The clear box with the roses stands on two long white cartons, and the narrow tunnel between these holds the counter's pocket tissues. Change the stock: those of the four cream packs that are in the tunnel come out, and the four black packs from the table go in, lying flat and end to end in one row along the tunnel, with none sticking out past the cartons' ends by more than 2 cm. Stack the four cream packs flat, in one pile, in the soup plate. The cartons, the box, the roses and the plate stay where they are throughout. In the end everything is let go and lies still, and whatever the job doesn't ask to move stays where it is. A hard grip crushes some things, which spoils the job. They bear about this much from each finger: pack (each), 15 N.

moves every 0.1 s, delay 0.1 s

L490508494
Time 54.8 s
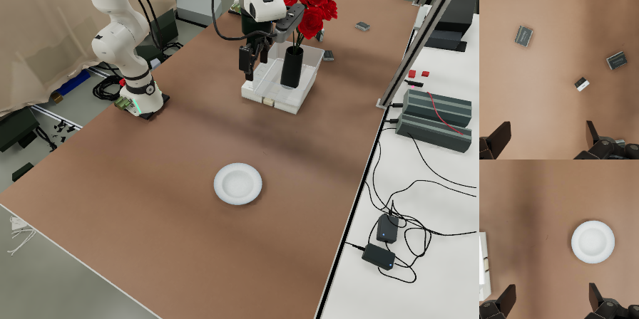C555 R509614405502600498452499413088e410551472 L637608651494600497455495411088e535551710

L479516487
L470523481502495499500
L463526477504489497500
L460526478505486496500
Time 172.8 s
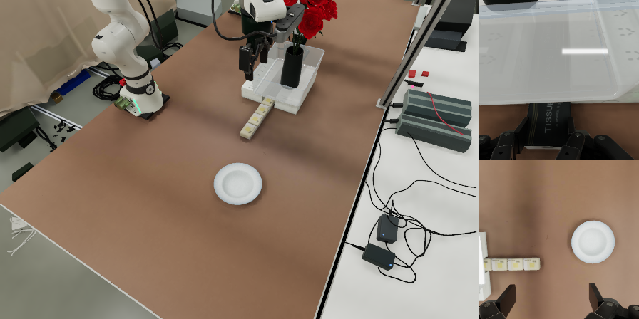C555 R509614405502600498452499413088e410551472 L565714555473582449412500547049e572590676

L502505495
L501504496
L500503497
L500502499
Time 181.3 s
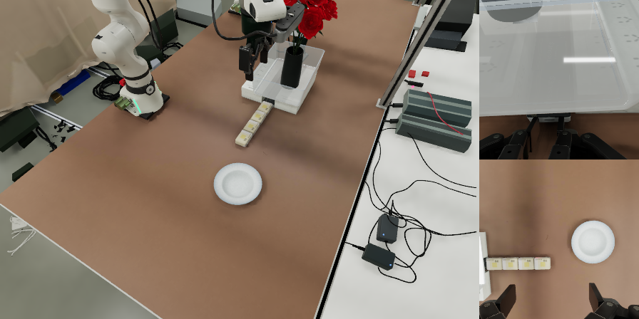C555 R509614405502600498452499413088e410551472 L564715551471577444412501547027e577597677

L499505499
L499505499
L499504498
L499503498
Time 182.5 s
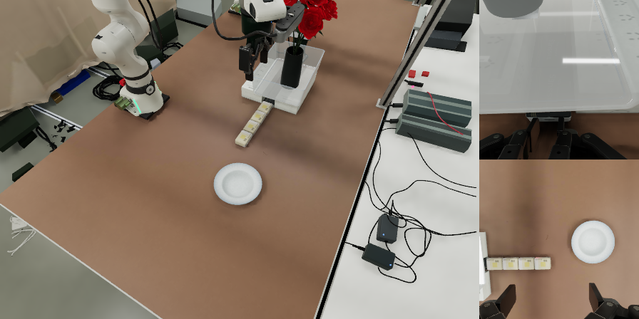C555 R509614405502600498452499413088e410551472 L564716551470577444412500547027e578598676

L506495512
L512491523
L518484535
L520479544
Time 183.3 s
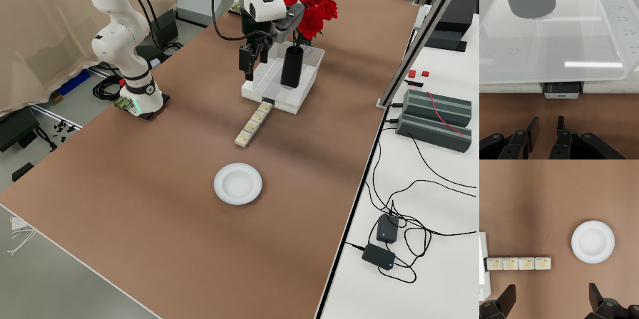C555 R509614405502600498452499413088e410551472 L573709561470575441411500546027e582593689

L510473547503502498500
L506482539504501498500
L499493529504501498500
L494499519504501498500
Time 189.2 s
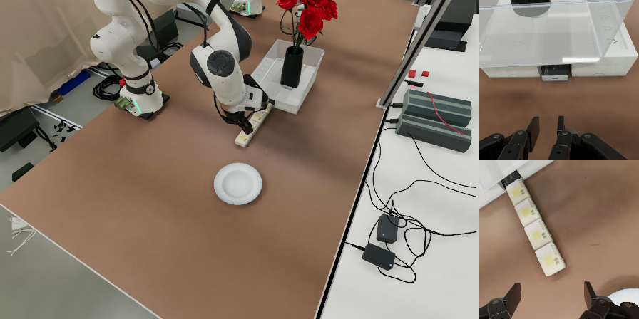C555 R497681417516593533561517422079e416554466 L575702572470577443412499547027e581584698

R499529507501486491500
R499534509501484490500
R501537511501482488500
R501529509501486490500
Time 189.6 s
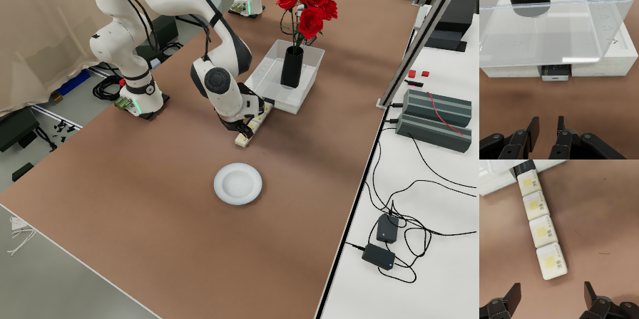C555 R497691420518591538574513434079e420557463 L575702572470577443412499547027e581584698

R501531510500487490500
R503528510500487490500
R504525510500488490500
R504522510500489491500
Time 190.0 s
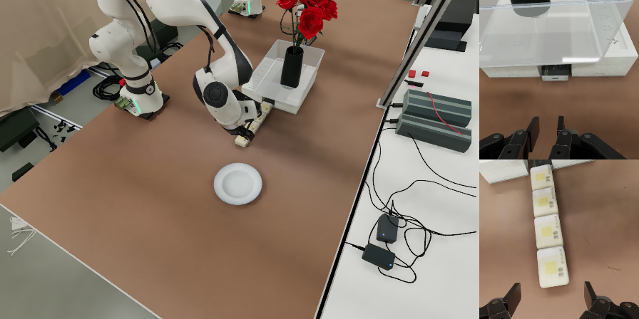C555 R497699423520589542583507444079e423560460 L575702572470577443412499547027e581584698

R504519509500491492500
R504516508500492493500
R503513506500493494500
R502509503499496495500
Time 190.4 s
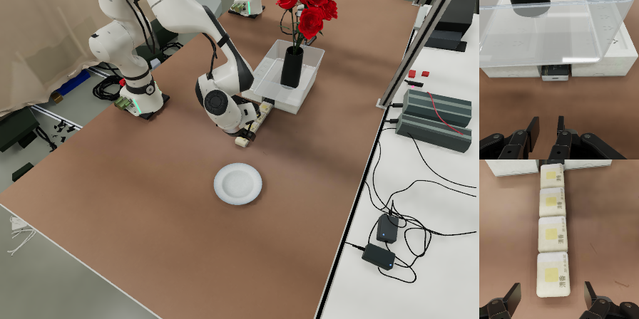C555 R498704426521587544587503452079e425561459 L575702572470577443412499547027e581584698

R503507502499498496500
R504507503499499497500
R504507504
R504508505
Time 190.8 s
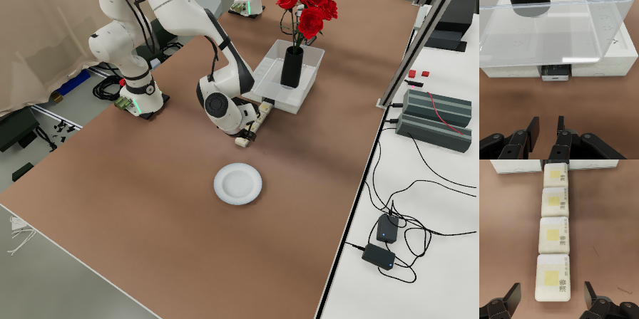C555 R499706427521587545588502453079e427562458 L575702572470577443412499547027e581584698

R503507504
R502506502
R502504501
R501502500
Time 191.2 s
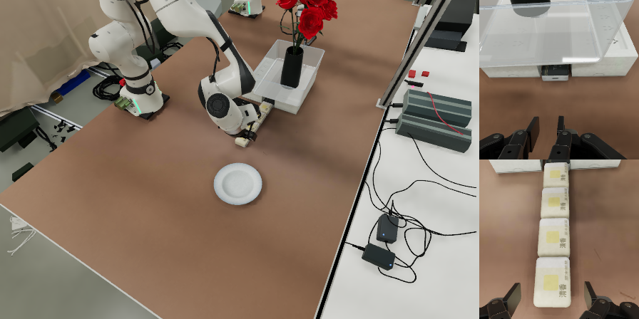C555 R499707428521587545588502453079e427563458 L575702572470577443412499547027e581584698

R501501500
R501501500
hold
hold
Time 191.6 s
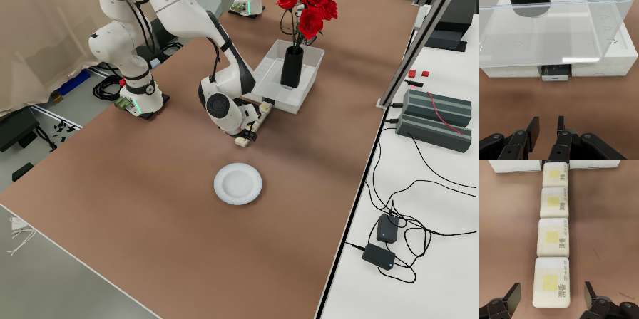C555 R500707428522587544588501453079e427563458 L575702572470577443412499547027e581584698

hold
hold
hold
hold
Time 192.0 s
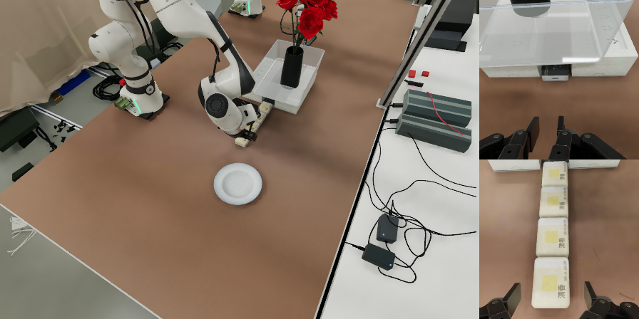C555 R499708428523587544588501453079e427563458 L575702572470577443412499547027e581584698

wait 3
R500503502
R500507504
R500510505
R500512505500501500500
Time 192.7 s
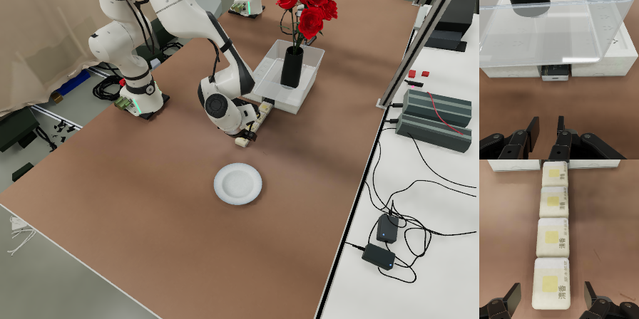C555 R499708429524587544588500453079e427563458 L575702572470577443412499547027e581584698

R501513504
R501514503
R501514502
R501512501
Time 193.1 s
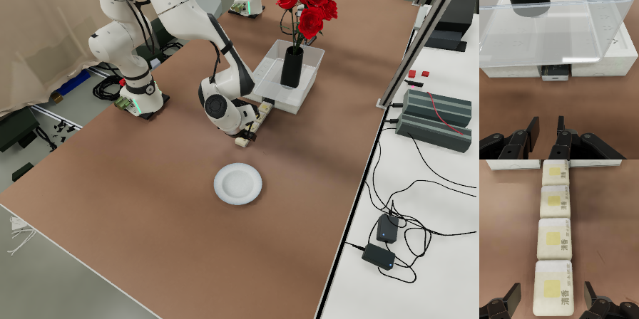C555 R499711431524587544588500452079e428564458 L575702572470577443412499547027e581584698

R501510500
R501507499
R502505499
R502504498
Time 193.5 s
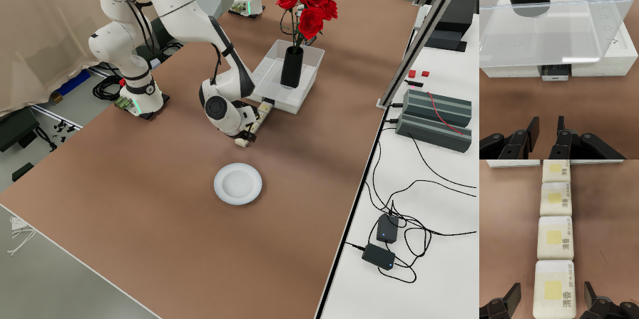C555 R499712431524587544588500452079e429564457 L575702572470577443412499547027e581584698

R502504498
R502504498
R502503498
R503502498
R504500498
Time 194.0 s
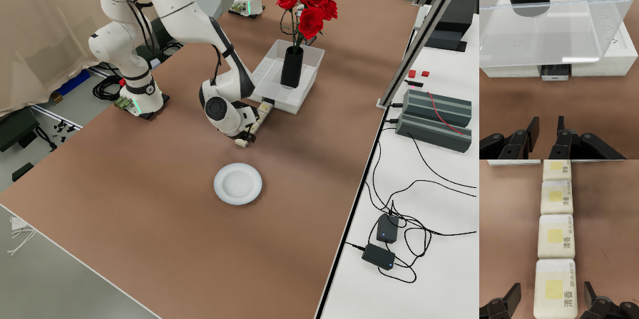C555 R499713431523587544588500452079e429565457 L575702572470577443412500547027e581584698

R503500498
R502499499
hold
hold
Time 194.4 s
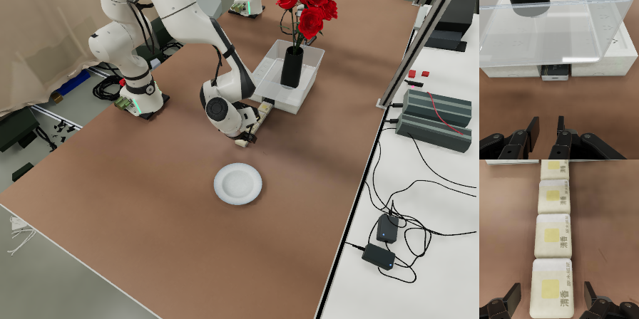C555 R500713430524587543588500452079e430565457 L575702572470577443412500547027e581584698

hold
R499500501501500500468
R499500501501500500468
R499500501501500500471
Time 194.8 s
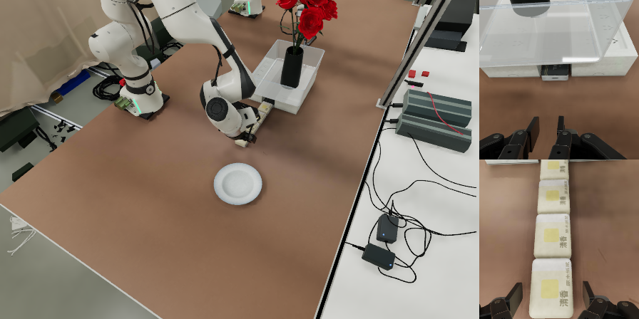C555 R500713430524587543588500452061e430565457 L575702572470577443412500547027e581584698

R500499501501500500481
R500499501500500500490
hold
R500499502
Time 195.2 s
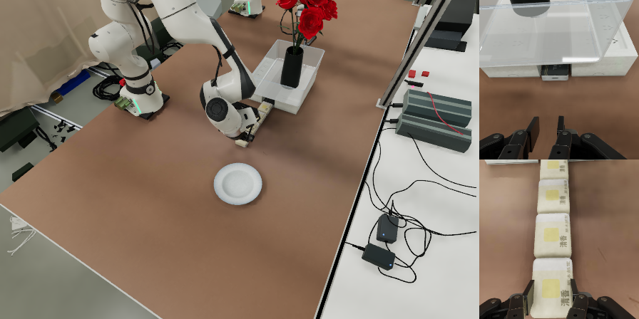C555 R500713430524587543588500452046e430565457 L575702572470577443412500547027e581584698

R500499502
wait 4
R498492498
R496484494
R493473489
R489463484
R489468485
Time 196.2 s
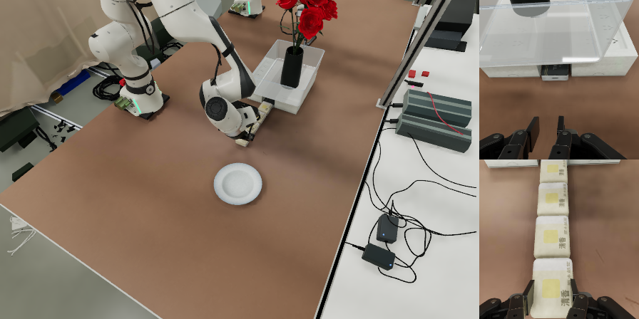C555 R500710429525586544588499452046e428564457 L575702572470577443412500547027e581584698

R490477490
R491488495
R491495499500500503500
R490498500500500504500
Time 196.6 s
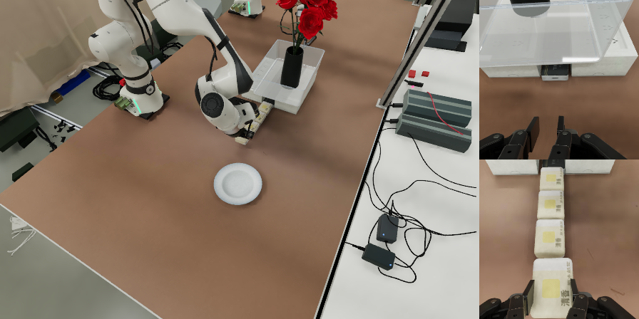C555 R500704426526586544588498452046e425561458 L575702572470577443412500547027e581584698

R490498499500500504500
R492498499
R495497499
R497497500
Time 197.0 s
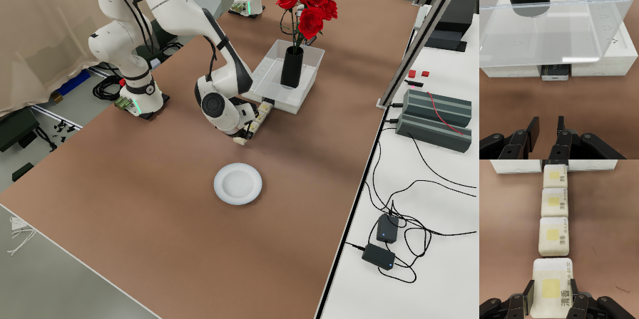C555 R498704426523587544588501452046e425561458 L575702572470577443412500547027e581584698

R498498500
hold
hold
hold
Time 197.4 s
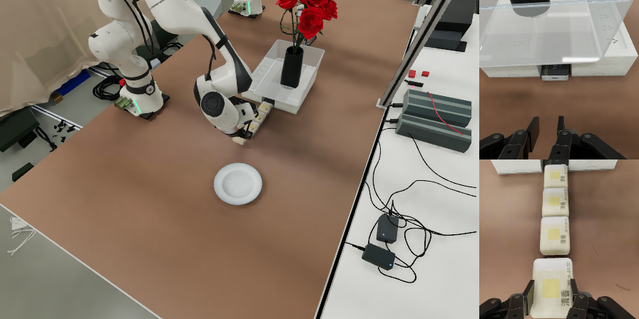C555 R497704426523587544588501452046e424561458 L575702572470577443412500547027e581584698

hold
hold
R498490491
R496480481
R495476468
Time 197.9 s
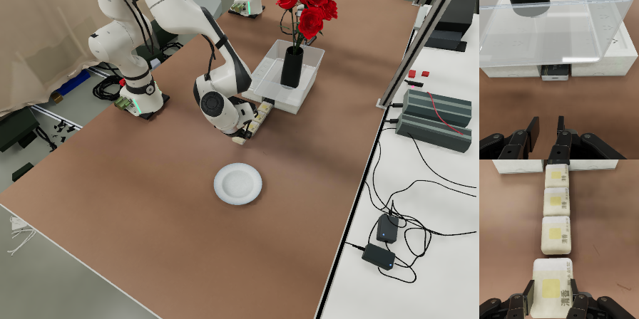C555 R496703425523587544588501453046e423560458 L575702572470577443412500547027e581584698

R498475458
R500479453
R502486450
R504491449
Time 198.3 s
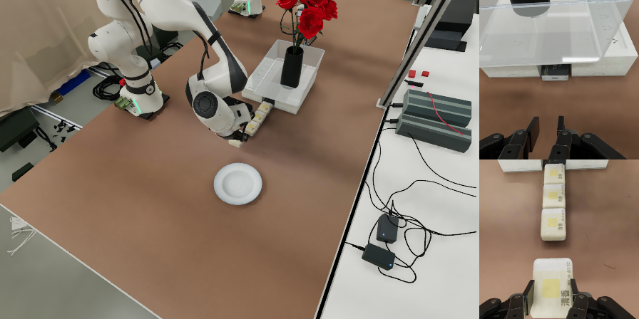C555 R493693412524587543588500452046e421560456 L575702572470577443412500547027e581584698

R506496447
R508503460
R508505459
R508505456
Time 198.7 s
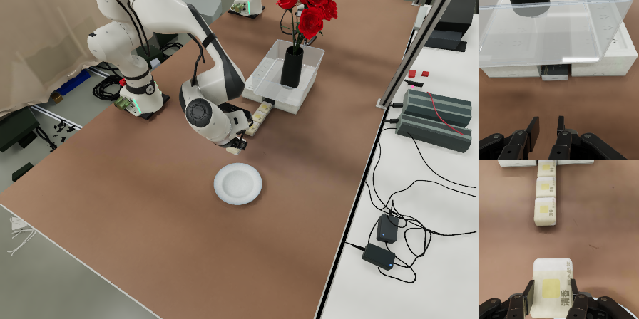C555 R492691400524587543587500451046e421562452 L575702572470577443412500547027e581584698

R508503450
R508504459
R508505456501498499500
R508506455
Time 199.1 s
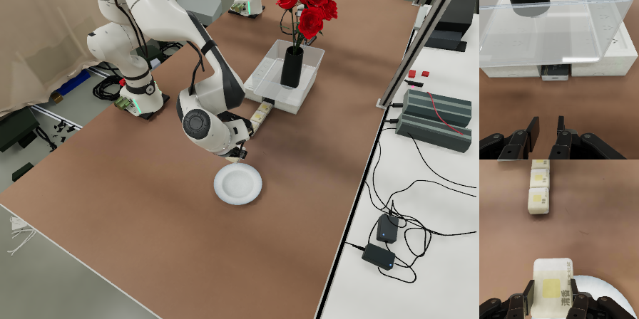C555 R492689391524587543587501451046e423565448 L575702572470577443412500547027e581584698

R508506452500497499500
R508507458500497499500
R508515465500497499500
R509522473500496499500
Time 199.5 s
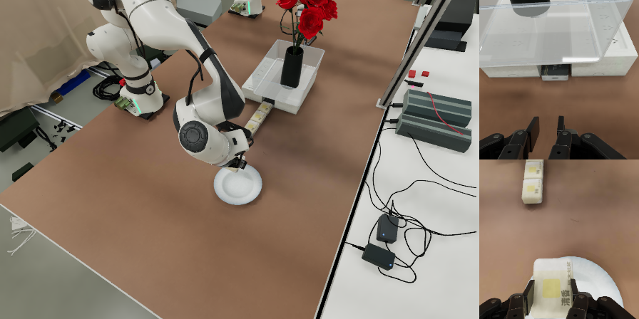C555 R491688380524587543587501450046e424570443 L575702572470577443412500547027e581584698

R509525478500496499500
R508525481500496499500
R508522483501496499500
R508519484501497498500
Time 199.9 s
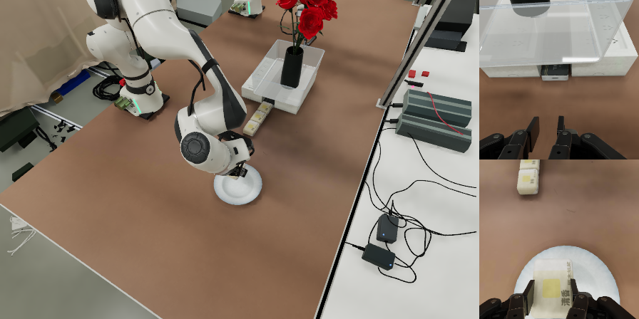C555 R492694376523587544587502451046e426574439 L575702572470577443412500547027e581584698

R508517484500497498500
R507516485500497498500
R508516486500497498500
R508515488500497497500
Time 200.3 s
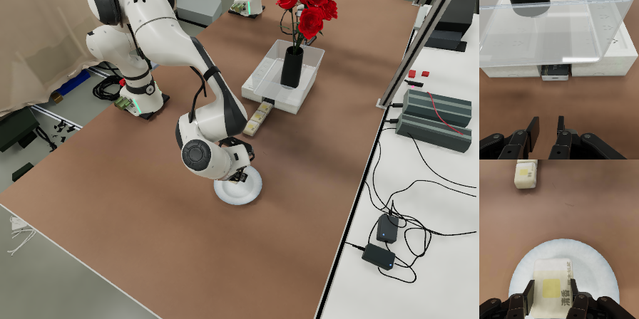C555 R491696374522587543587502451046e427576437 L575702572470577443412500547027e581584698

R508513490500497497500
R508511492500497497500
R508509493500497497500
R509508493500497497500
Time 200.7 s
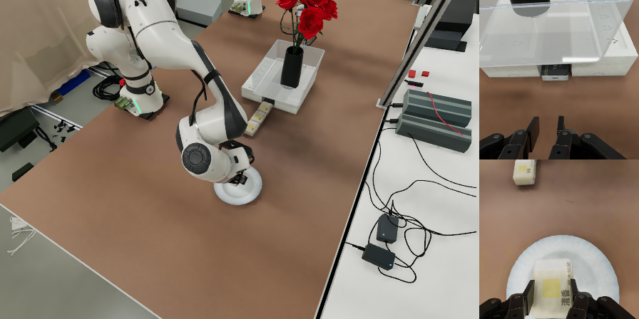C555 R491697373522587543587502451046e428578436 L575702572470577443412500547027e581584698

R508508495501498498500
R507506497
R505503498
R504500499
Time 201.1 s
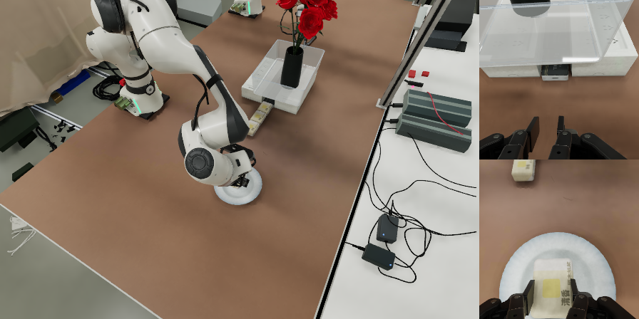C555 R493699371522587544589501453046e429580434 L575702572470577443412500547027e581584698

R502498500
R501497501
R500498502
R499499502
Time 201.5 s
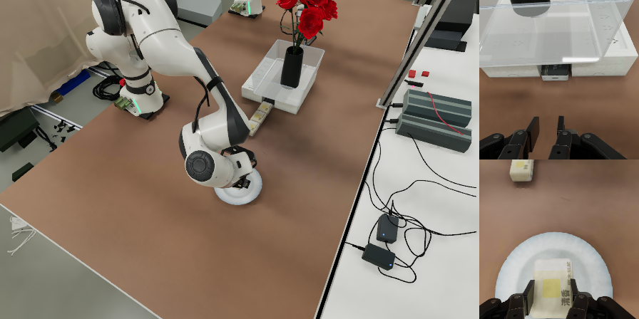C555 R494699371523587544588500453046e429581434 L575702572470577443412499547027e581584698

R499499502
R499499502
R499499502
R499499502
R499499502
R499499502
R499499502
R499499502
R499499502
R499499502
R499499502
R499499502
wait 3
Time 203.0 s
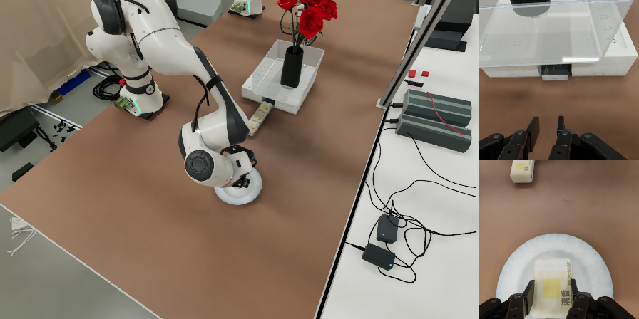C555 R493699371523586545588501453046e429581434 L575702572470577443412499547027e581584698

R500510500
R501518500
R501519500
R503523497
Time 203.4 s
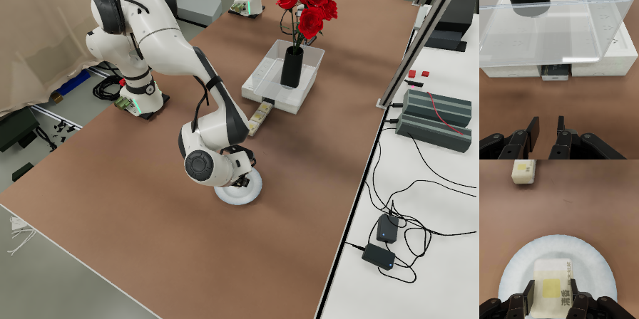C555 R493701373523586546588502453046e429581434 L575702572470577443412499547027e581584698

R504525495
R504525494
R504524493
R503519493
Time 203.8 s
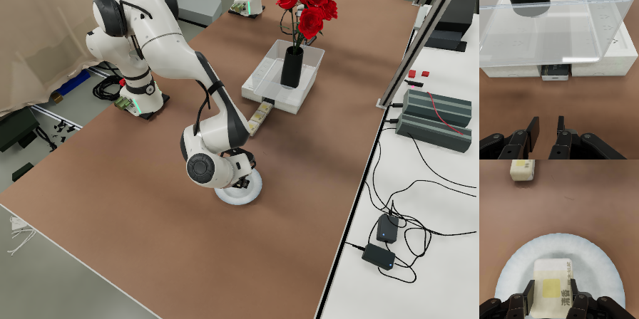C555 R493705374523586546588502453046e430582433 L575702572470577443412499547027e581584698

R503517492
R503517492
R504515491
R504516492
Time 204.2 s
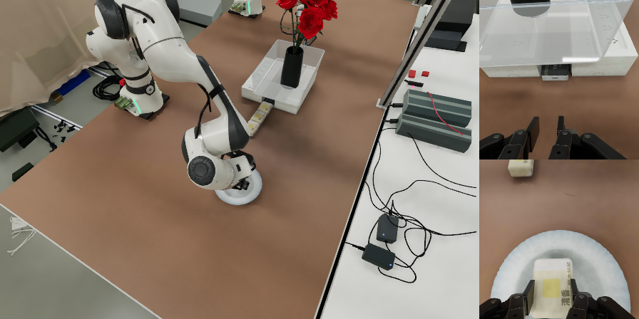C555 R493707374522586546588502453046e430583433 L575702572470577443412499547027e581584698

R504517492
R504515491
R503513491
R503511491
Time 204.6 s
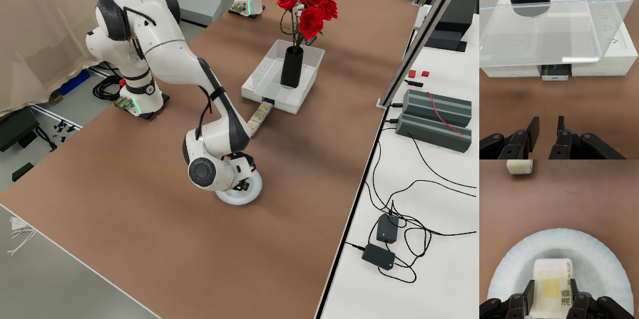C555 R493709374522586546588502453046e430584433 L575702572470577443412499547027e581584698

R504510491
R504509491
R504509491
R503508492
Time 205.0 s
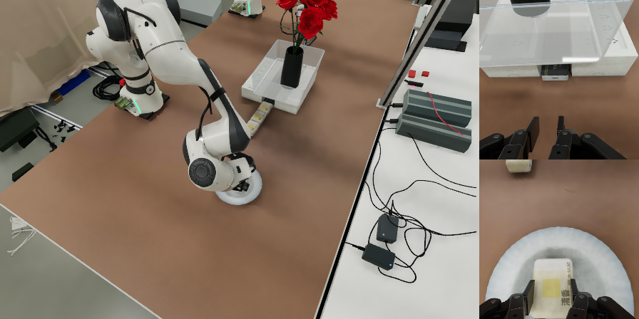C555 R493710374523586545588501453046e431585432 L575702572470577443412499547027e581584698

R503506493
R503503494
R503501496
R502500497
